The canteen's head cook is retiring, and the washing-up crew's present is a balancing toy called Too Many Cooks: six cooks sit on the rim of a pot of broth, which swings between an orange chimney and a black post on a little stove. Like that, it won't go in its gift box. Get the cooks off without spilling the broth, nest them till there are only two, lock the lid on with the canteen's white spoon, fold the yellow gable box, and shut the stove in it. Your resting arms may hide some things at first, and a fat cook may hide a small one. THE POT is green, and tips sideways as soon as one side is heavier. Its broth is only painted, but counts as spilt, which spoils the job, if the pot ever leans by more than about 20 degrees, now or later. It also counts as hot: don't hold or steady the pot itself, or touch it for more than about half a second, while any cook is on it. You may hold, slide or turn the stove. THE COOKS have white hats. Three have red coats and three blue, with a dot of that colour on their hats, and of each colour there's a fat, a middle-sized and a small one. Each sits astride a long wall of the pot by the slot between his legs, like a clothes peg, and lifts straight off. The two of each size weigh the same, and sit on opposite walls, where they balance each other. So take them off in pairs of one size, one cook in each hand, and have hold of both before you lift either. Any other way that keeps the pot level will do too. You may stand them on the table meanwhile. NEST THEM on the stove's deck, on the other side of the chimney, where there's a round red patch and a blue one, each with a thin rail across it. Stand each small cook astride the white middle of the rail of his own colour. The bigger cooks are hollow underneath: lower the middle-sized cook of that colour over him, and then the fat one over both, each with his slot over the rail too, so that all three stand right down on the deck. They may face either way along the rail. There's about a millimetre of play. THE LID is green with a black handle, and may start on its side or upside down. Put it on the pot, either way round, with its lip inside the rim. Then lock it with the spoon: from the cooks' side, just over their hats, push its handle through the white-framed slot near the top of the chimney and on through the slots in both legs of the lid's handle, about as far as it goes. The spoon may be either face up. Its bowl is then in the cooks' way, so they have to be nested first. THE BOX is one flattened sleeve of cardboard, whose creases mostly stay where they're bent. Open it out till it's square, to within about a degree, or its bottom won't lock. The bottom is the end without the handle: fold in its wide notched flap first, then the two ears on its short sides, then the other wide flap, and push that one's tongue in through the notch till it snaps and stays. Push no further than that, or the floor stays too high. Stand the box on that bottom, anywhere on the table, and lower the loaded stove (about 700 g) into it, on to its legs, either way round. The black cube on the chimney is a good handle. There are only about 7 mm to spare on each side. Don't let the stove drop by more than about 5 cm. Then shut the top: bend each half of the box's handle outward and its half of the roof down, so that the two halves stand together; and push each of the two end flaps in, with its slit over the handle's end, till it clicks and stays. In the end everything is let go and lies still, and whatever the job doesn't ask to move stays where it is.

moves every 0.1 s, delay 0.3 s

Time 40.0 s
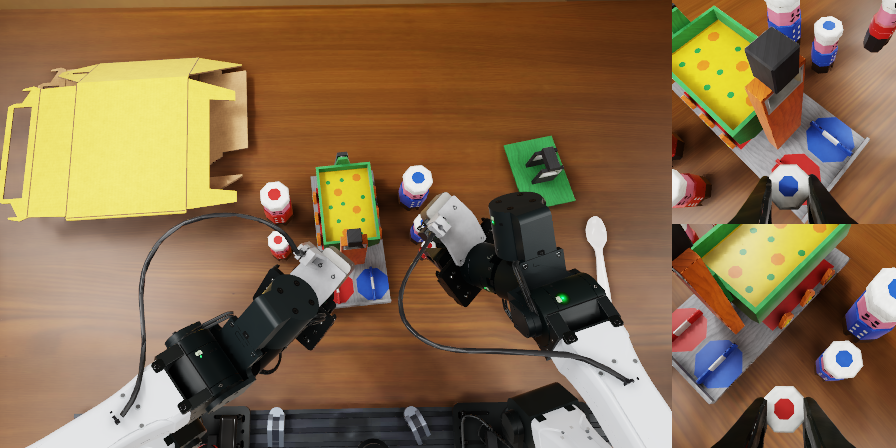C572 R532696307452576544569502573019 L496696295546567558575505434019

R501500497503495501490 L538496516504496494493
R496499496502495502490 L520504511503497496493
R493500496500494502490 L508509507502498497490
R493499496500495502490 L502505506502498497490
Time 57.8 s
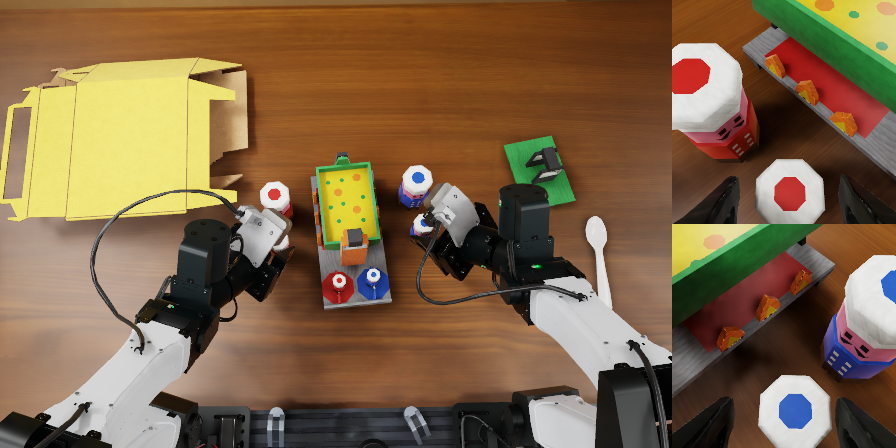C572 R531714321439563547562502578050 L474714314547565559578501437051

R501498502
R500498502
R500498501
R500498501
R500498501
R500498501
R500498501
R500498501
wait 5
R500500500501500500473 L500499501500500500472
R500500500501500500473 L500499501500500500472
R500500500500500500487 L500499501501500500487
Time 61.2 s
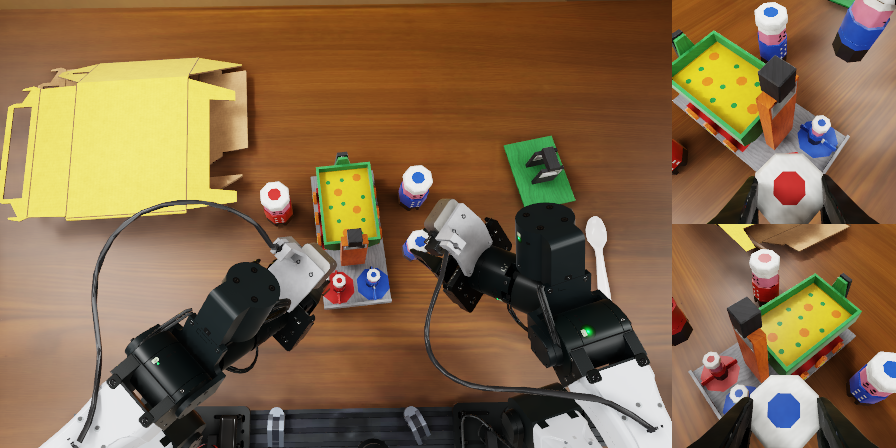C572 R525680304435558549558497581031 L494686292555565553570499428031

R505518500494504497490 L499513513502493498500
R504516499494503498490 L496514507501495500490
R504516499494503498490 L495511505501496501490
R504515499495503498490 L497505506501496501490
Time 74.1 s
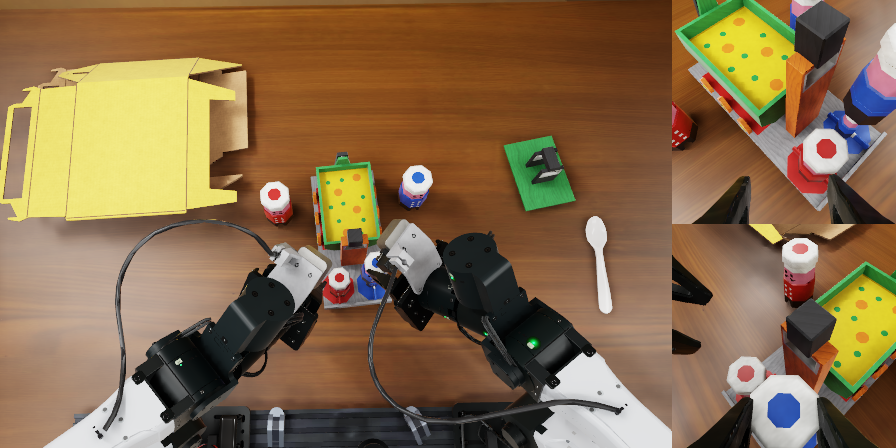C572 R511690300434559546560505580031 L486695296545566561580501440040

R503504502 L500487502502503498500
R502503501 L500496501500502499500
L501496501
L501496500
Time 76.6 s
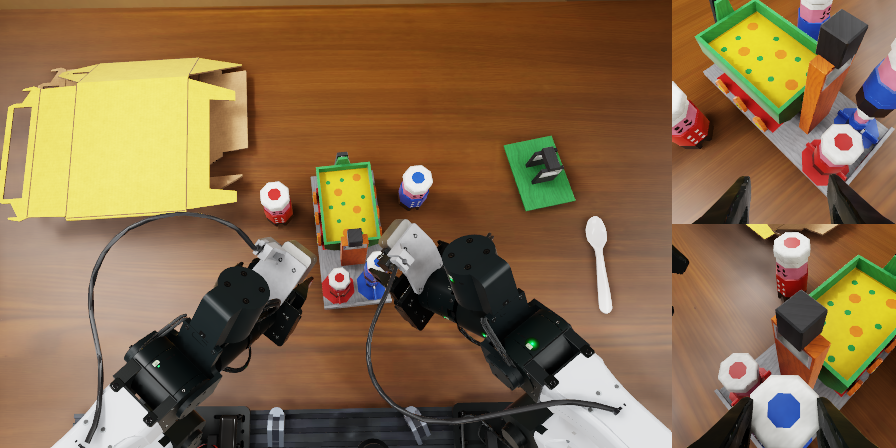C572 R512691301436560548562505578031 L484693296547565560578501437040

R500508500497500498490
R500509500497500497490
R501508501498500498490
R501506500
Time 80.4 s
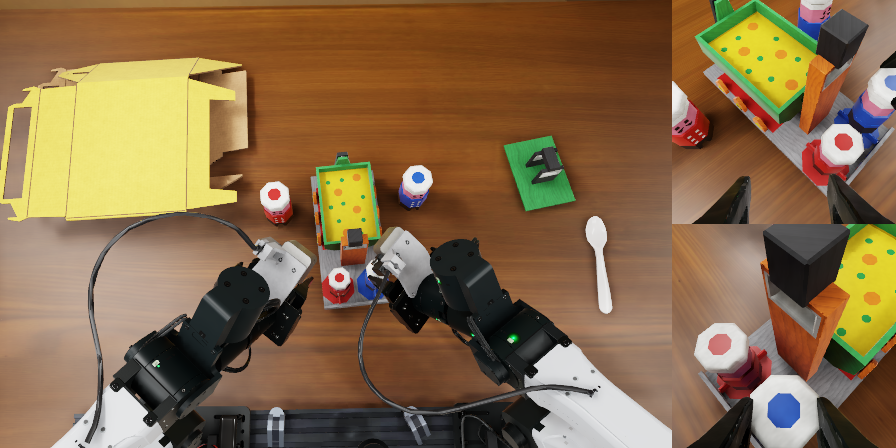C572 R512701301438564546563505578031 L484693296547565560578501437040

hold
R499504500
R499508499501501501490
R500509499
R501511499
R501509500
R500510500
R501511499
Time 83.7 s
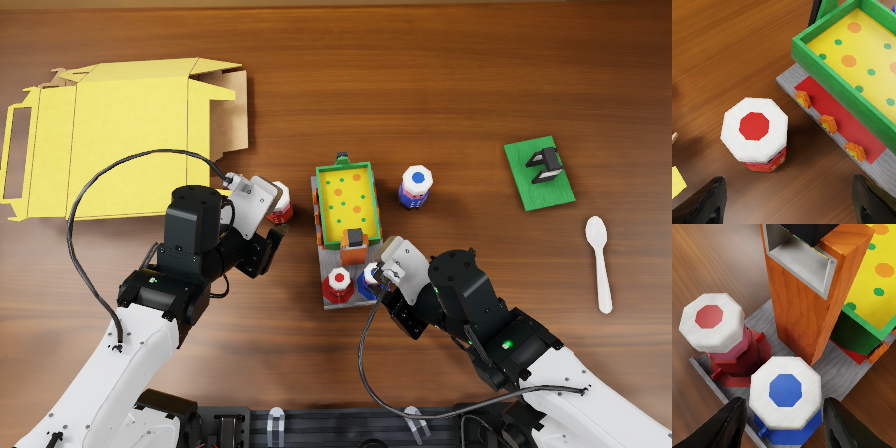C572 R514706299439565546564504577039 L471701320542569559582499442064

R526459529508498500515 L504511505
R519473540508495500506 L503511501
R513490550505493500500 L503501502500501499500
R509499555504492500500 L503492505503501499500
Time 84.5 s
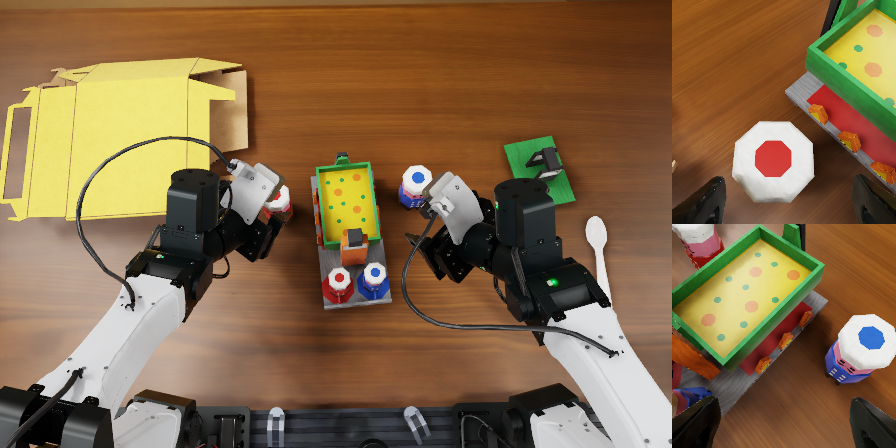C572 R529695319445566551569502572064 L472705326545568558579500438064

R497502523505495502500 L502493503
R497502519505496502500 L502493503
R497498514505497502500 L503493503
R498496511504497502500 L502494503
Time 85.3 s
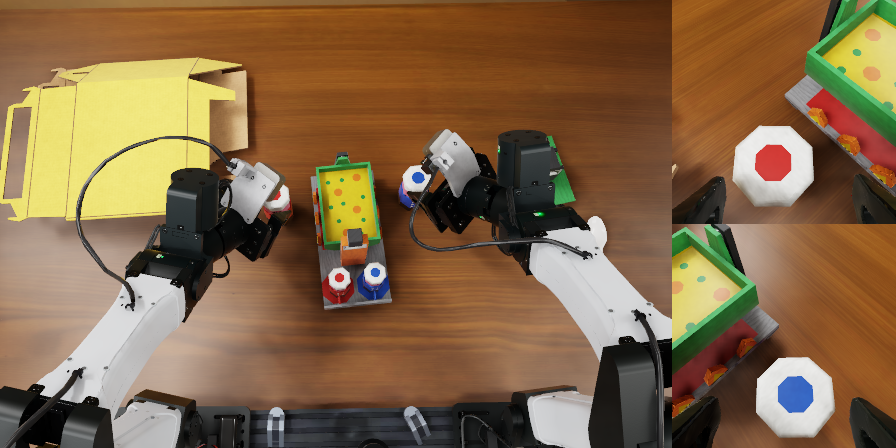C572 R530703336442565550566501575064 L472705326546567558578500438064

R495499499501497501500
R496499499501497501500
R496499499501497501500
R496499499501497501500
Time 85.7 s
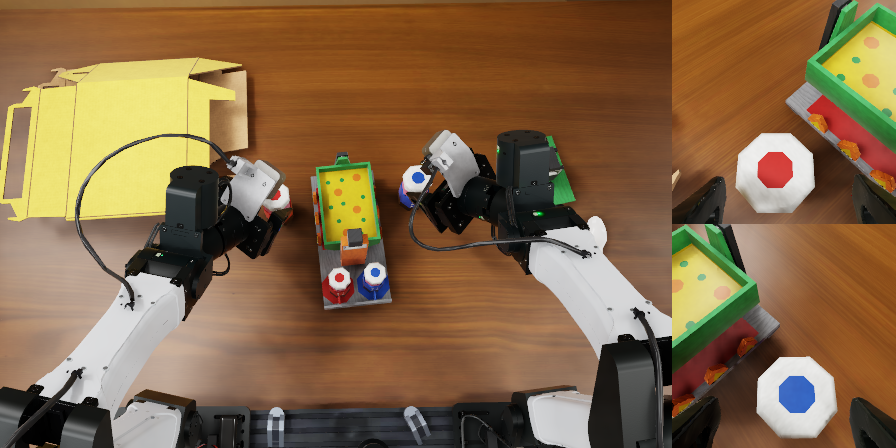C572 R530703336442565550566501576064 L473704327546566559578501438064

R496499499501497501500
R497499499
R498499499
hold
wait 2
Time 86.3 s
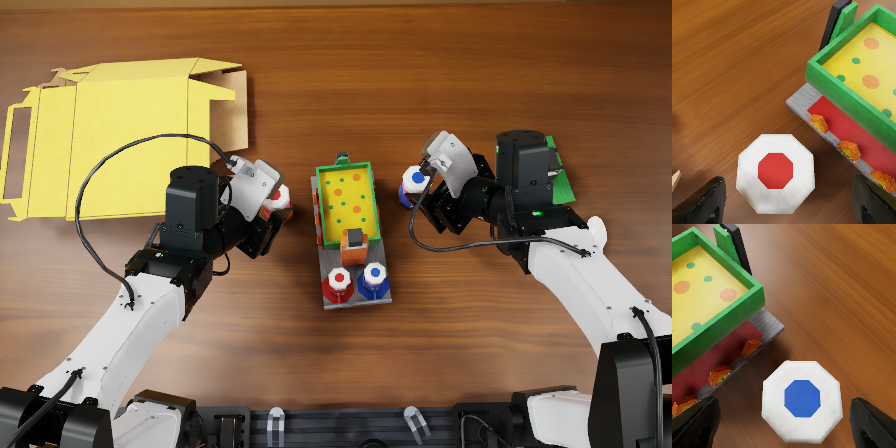C572 R529703336440564549564501577064 L473704327546566559578501438064

hold
R500504503 L500504502
R500508505 L500507505
R500511505499500501500 L501512505
R501510504 L501518503497500500500
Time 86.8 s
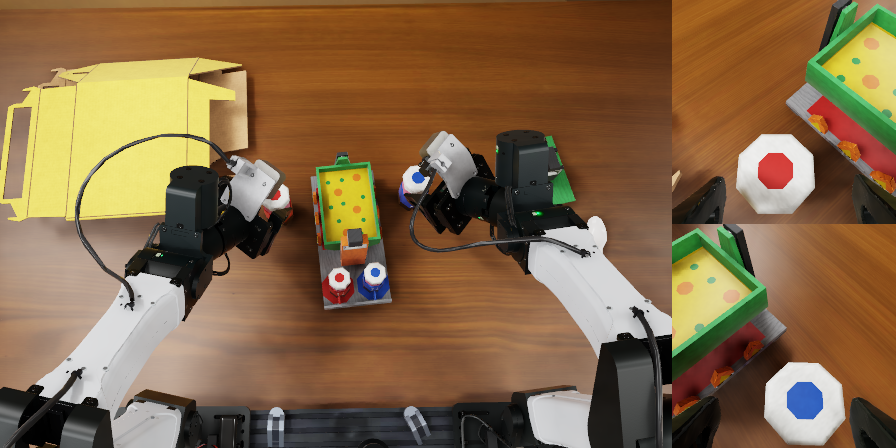C572 R529703336440563549563500577064 L473703327546565560578501438064

R501509503 L500519502496500500500
R502508503 L500520500496501501500
R502509503 L500521500495501501500
R503509504 L500521500495500501500
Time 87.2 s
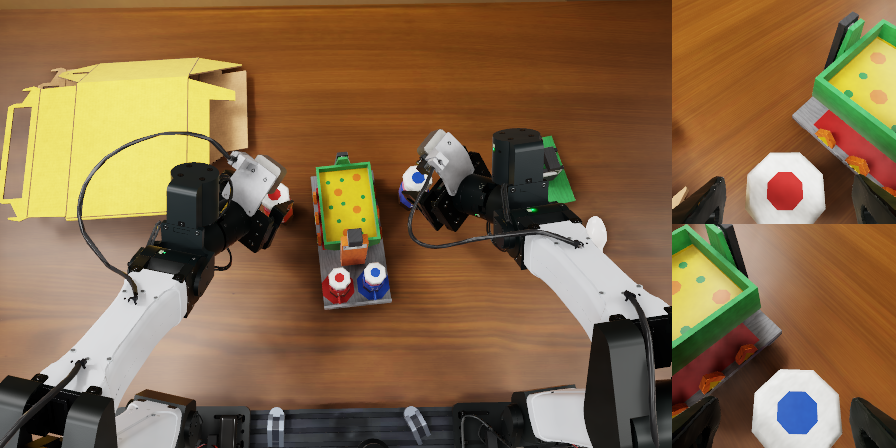C572 R528705338439563549563501578064 L473703330547563562578503438064

R503507502 L499518499496500501500
R503504501 L499514498496500500500
R503502500 L499514496496500500500
R503501500 L498514496496500501500
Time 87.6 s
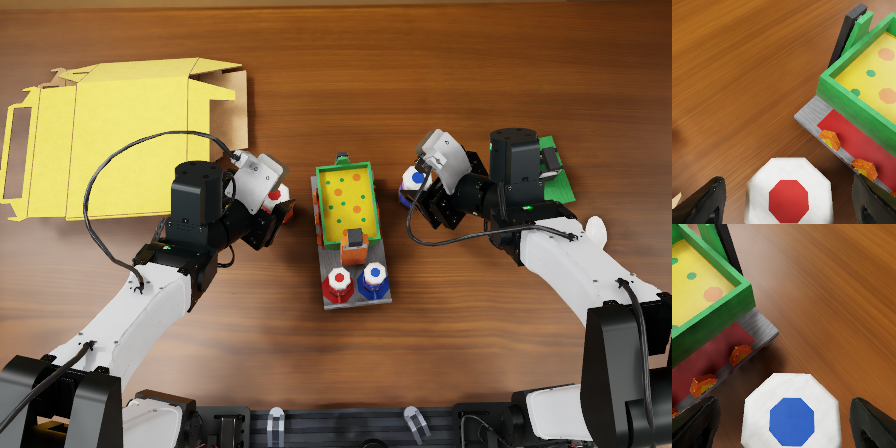C572 R528708339439563548563501578064 L474706331547563561578502438064

R503502500 L498514496495500501500
R503502500 L498515495495500501500
R502502500 L498512496496500501500
R502502499 L498508496
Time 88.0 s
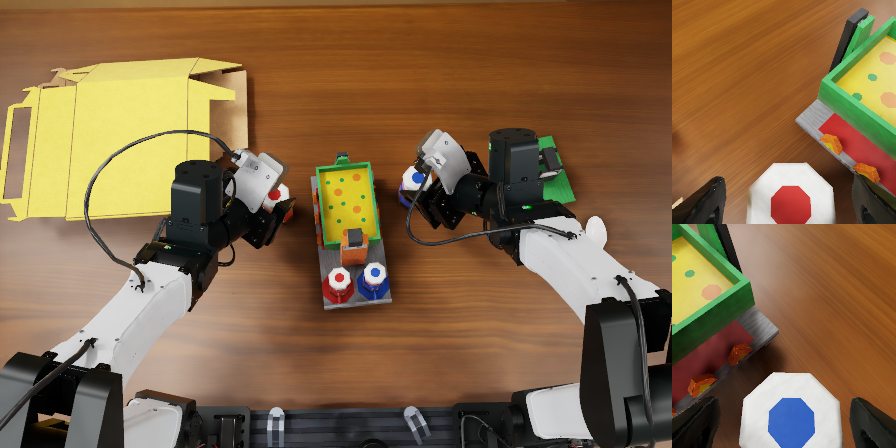C572 R528708339439563548562501578064 L474706332547563561578502437064

R502501499 L499507496
R501501500 L499505497
L499505497
L499504497
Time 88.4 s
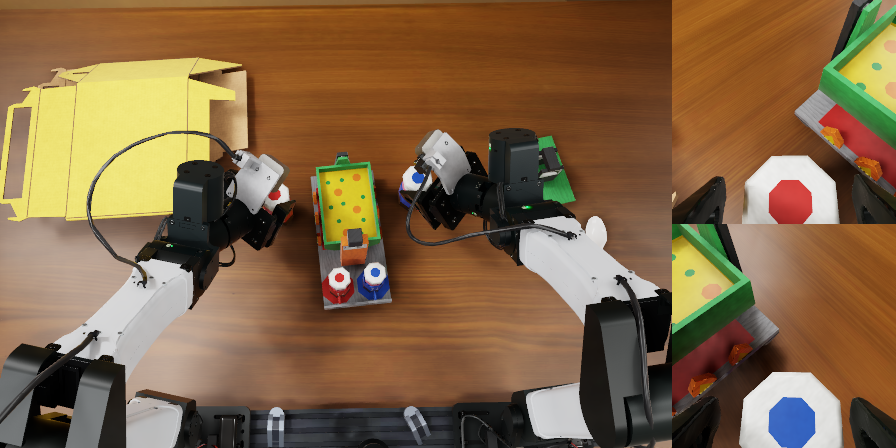C572 R528708339439563548562501578064 L474708331547565560578502437064

L500503497
L500502498
hold
hold
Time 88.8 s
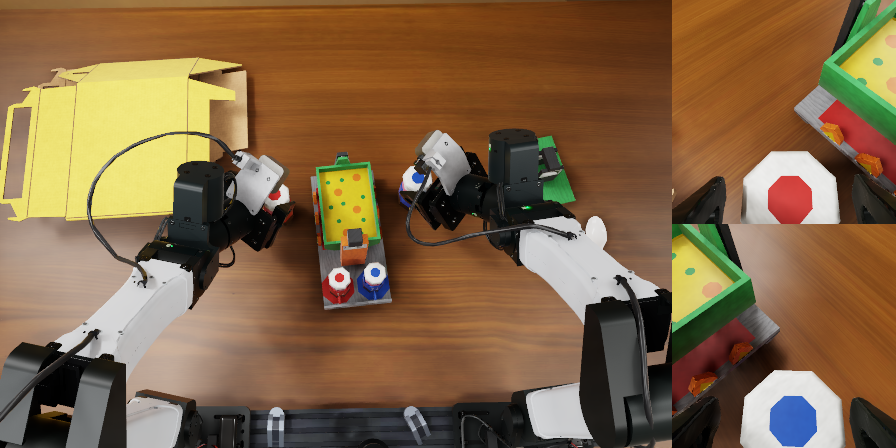C572 R528708339439563548562501578064 L473709331547565559578501437064

hold
R502500501
R503501501
R503501501
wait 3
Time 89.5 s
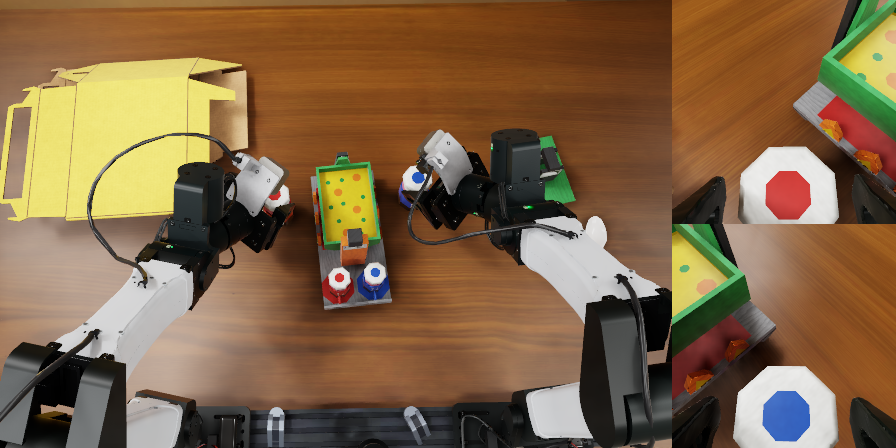C572 R529709339439563548563502577064 L473709330547566559578501437064

hold
R499499500500499501472 L500500500500500500472
R500499500500500501472 L500500500500500500472
R500499500500500500487 L500500500500500500487
R500499500500500500493 L500500500500500500493
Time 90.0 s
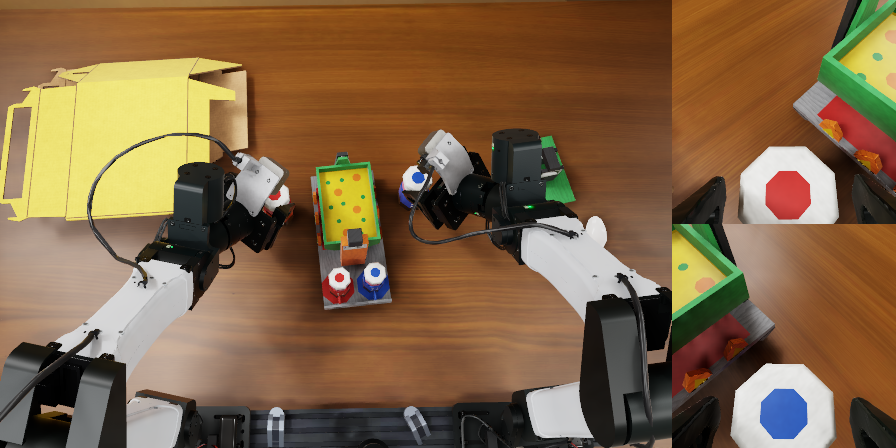C572 R529709339439563548563502578050 L473709330547566559578501437050

R500499501500500500493 L500500500500500500493
R500499501500500500493 L500500500500500500493
R500484500502500500490 L501480503503500499490
R500469500 L502460506505500499490
R496457491503499500490 L507448497506501498490
R492447487507498501490 L513437492509502498490
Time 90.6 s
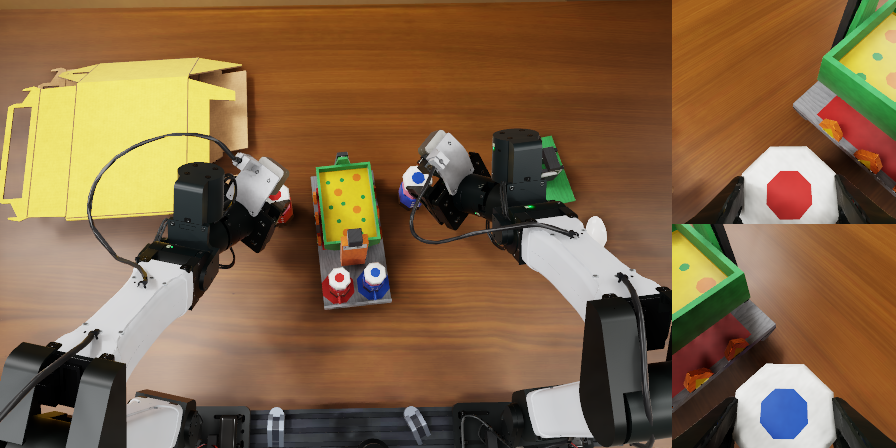C572 R529709339439563547563502578045 L473709330547566559578501437044

R494440482510498501490 L514431484511502497490
R496441476509499501490 L513432479511501497490
R497444473508499501490 L510435476510499497490
R498446471508500501490 L509437475509498497490
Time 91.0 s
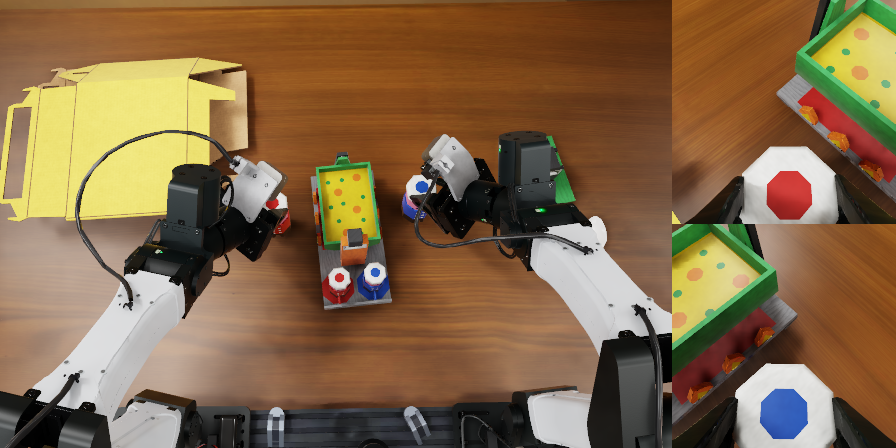C572 R530702332439566544562506578045 L474702324547569555577499436044

R499448470507500501490 L508437474509497496490
R500447470507501501490 L506437474509496496490
R498451472507501501490 L511442474508496495490
R495455472507502501490 L517448474508496495490
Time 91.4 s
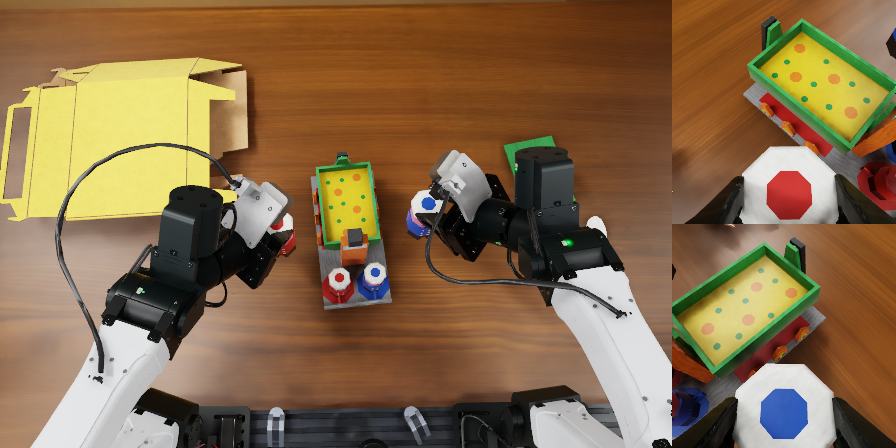C572 R530690320438565544561505579045 L477689311549568554575499434044

R491473474505502501490 L528464474506495495490
R489488476502503501490 L535476474504493496490
R492497484500504501490 L537482488503490496490
R496504488498505500490 L535482503503488495490
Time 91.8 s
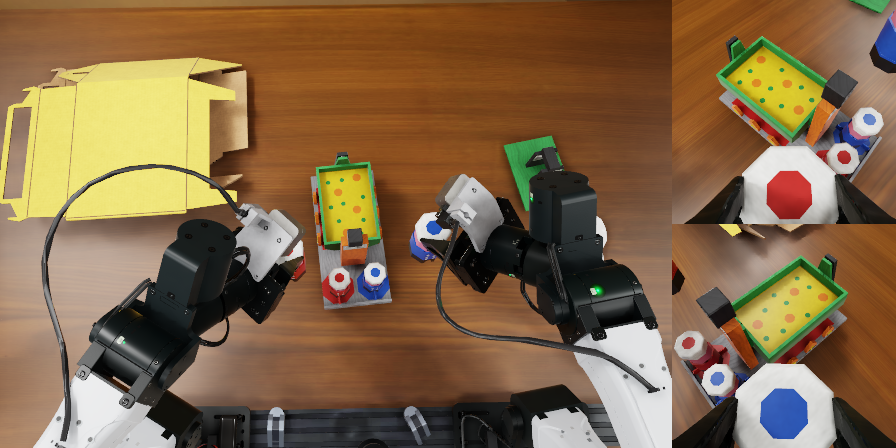C572 R529679308437564544559503581045 L483678299551567554572501431044

R501501499499506499490 L522487520505486495490
R504495506500506500490 L512497525504487495490
R504494507501505500490 L501496521506490494490
R503493505501504500490 L496499513506493494490
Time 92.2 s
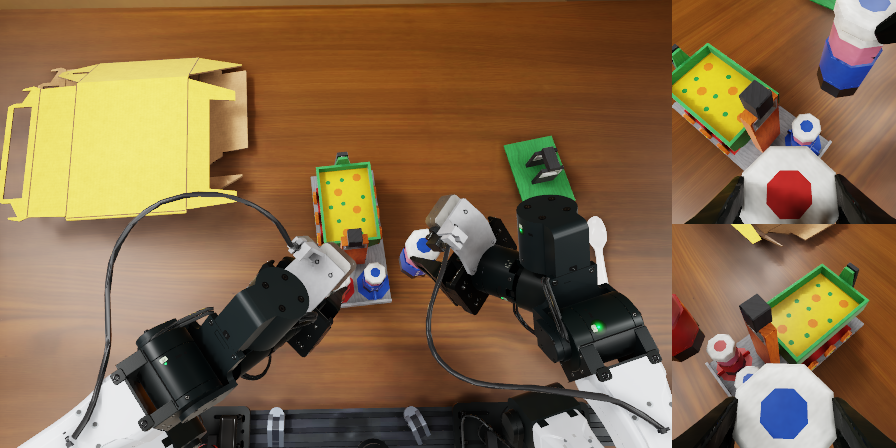C572 R525677303437563545559503580045 L497680292550568553572500431044

R502492504502504500490 L493501509504495496490
R502491504503504500490 L494496508504496496490
R502491504503503500490 L497494508504496497490
R502491504503503501490 L499496506502497499490
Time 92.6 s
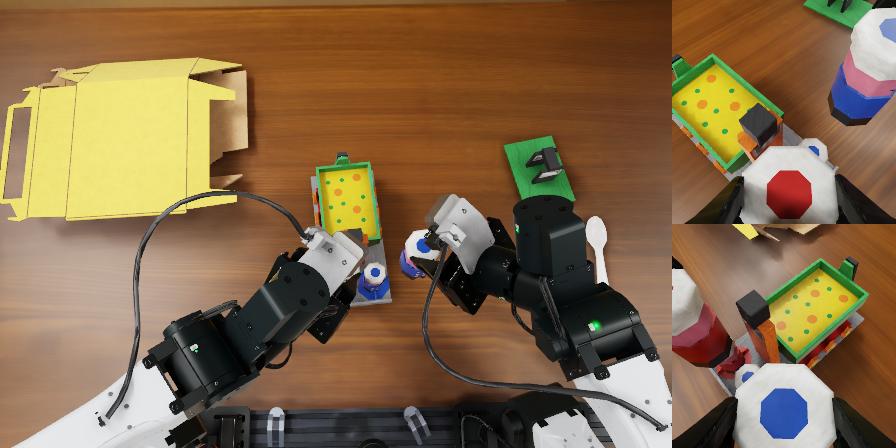C572 R526678303438564545560503580045 L499682295550565557575500434044

R501491503503502501490 L499495505502497499490
R500491502503501501490 L499494505502497499490
R500492502 L499493505503497498490
R500493502 L499493505503497498490
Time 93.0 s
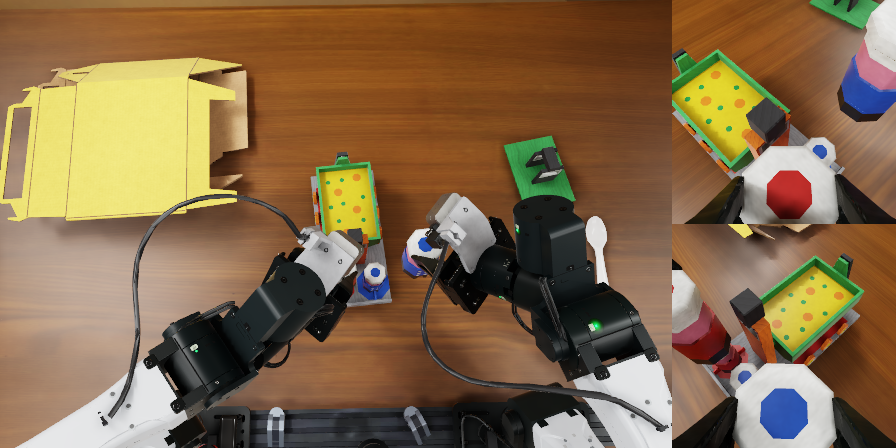C572 R526678303439564546562503578045 L498683296550564558576499435044

R499495502 L499493505503497498490
R499498501 L499492505503497498490
L499493505502498499490
L499494503
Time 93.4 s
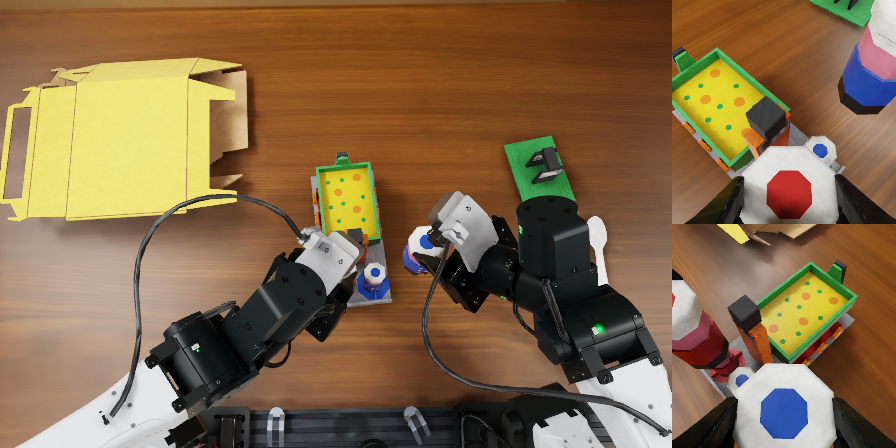C572 R526676304439563548563502578045 L498683296550564558576499435044

L500494503
L500494502
L500494502
L501495502
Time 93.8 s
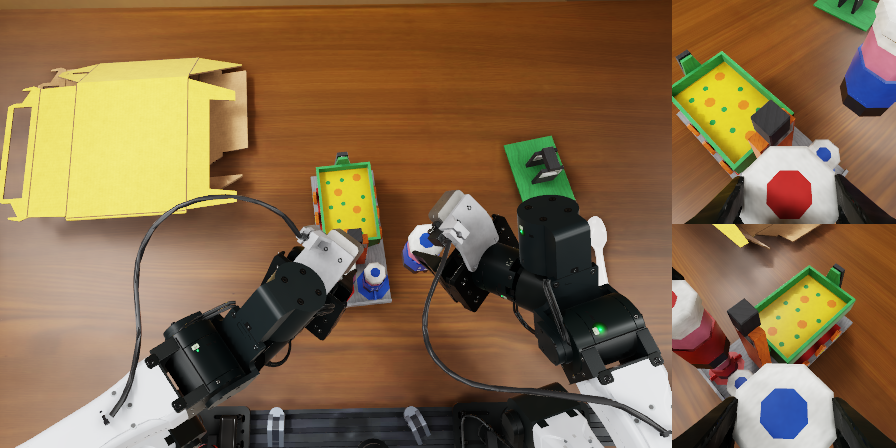C572 R526676304439563548563502578045 L498683297549564560577500436044

L501494502
L501495501
L501495501
L502495501
L501495500
L501497500
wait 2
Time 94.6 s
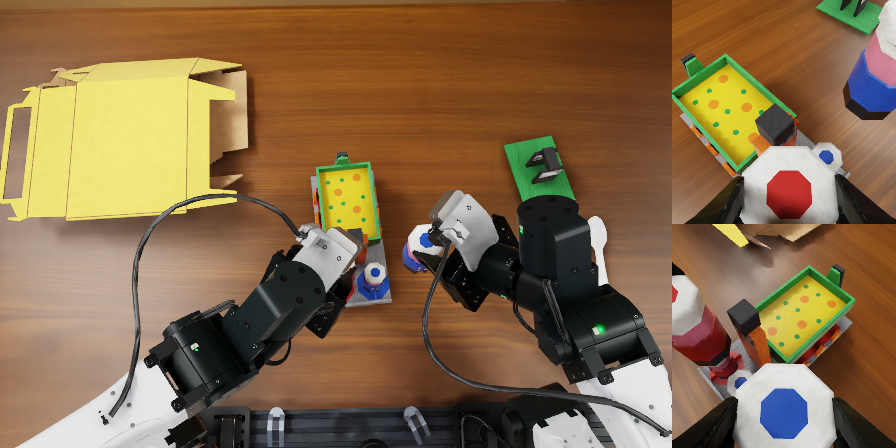C572 R526676304439563548563502578045 L498682298549563560578500437044

hold
L500501499
L500501498
L500502498499500500490
L500503497
L500503497
L500503497
L500503497
L500503498
L499503498
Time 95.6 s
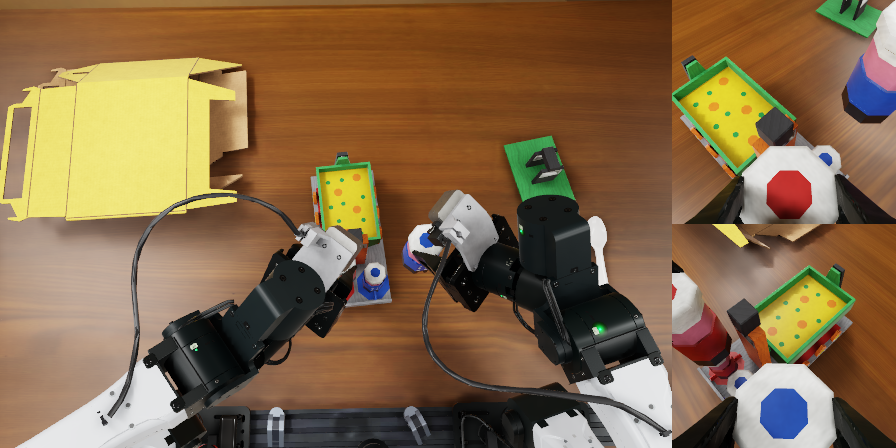C572 R526676304439563548563502578045 L498682298549563560578500437044

L500503498
L500503498
L499504498
L499503499
L499503499
L499504499
L499504499
L499504499
L499504499
L499504499
L499504499
L499503499
L499503499
L500502499
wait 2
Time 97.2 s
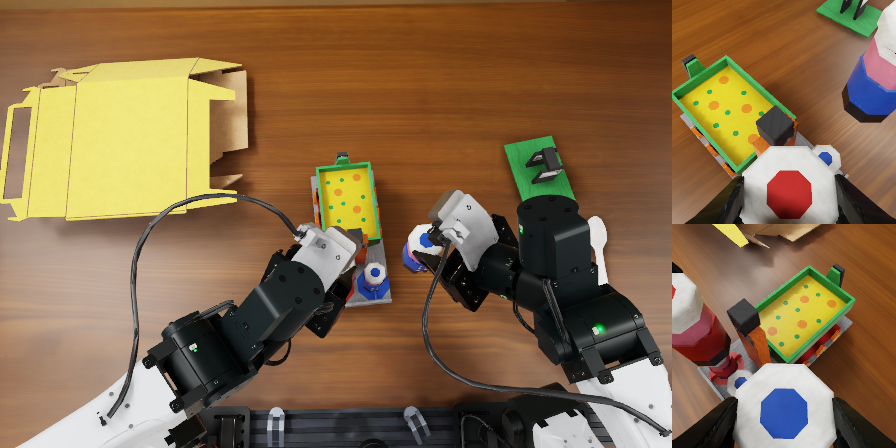C572 R526676304439563548563502578045 L498682297549563560578499437044

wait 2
L501500499499501500490
hold
L502505499498502502490
L503508500497501502490
L503509500497501503490
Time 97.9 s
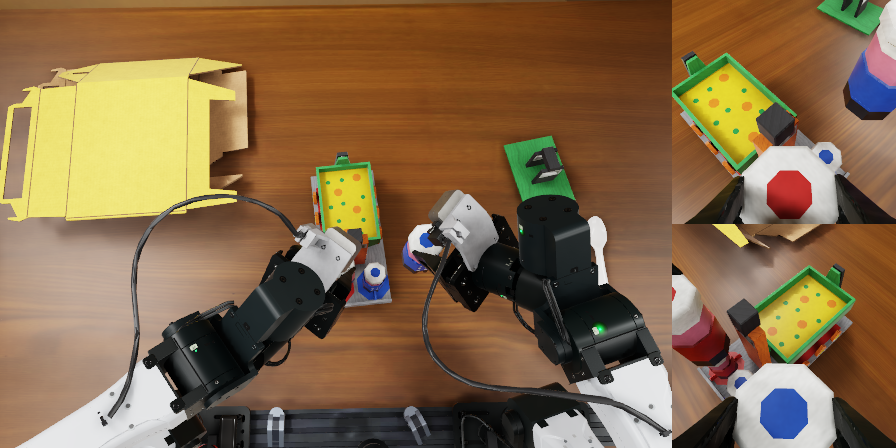C572 R526676304439563548563502578045 L498683297549563560578500437044

L503510500497501503490
L503509500497501502490
L503508501497501502490
L503509501497501502490
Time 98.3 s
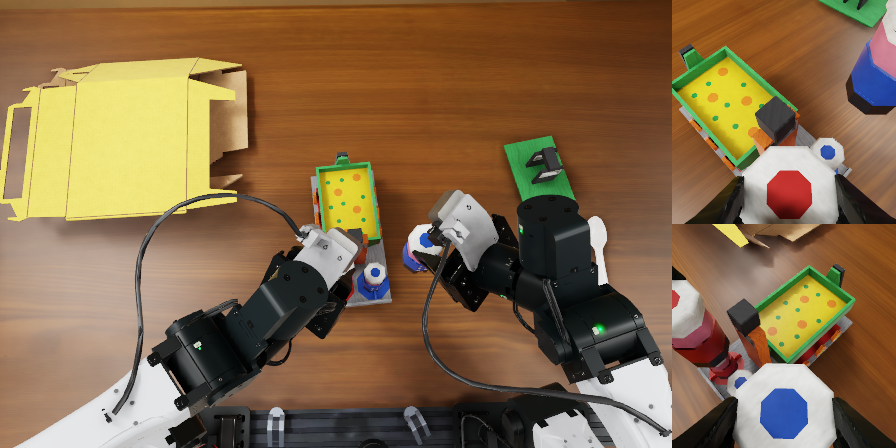C572 R526676304439563548563502578045 L498684297547565559578500437044

L503504500
L502499500500501499490
L502497500
L502498500
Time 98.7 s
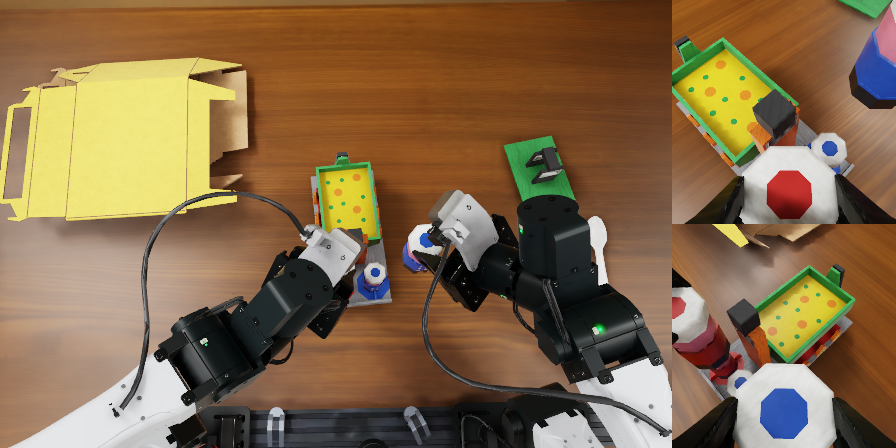C572 R526676304439563548563502578045 L498686297546567558578501437044

L502498500
L502498500
L502498500
L502498500
L501498499
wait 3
